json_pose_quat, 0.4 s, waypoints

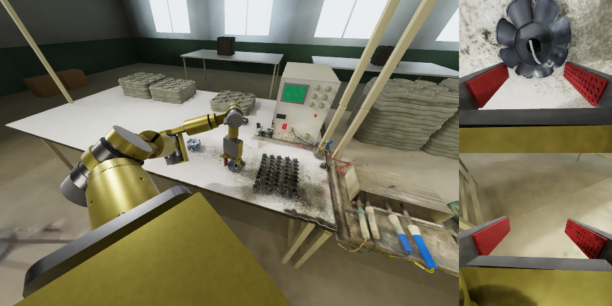R 575 -430 -282, 76 -1 -65, -2 -100 0, 83. L 448 505 19, 0 0 -100, 22 -98 0, 81. Base. Head 50 40. Camera 37 45 651, 49 58 -64, 77 -64 1
{"right": {"position": [0.575, -0.430, -0.282], "rotation": [0.002, 0.908, -0.010, 0.419], "gripper": 0.083}, "left": {"position": [0.448, 0.505, 0.019], "rotation": [0.000, 0.994, 0.110, -0.002], "gripper": 0.081}, "base": [0.000, 0.000, 0.000], "head": [0.871, 0.699]}

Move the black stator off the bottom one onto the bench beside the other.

{"left": {"position": [0.440, 0.503, 0.050], "rotation": [0.001, 0.994, 0.109, -0.001], "gripper": 0.083}, "head": [0.869, 0.699]}
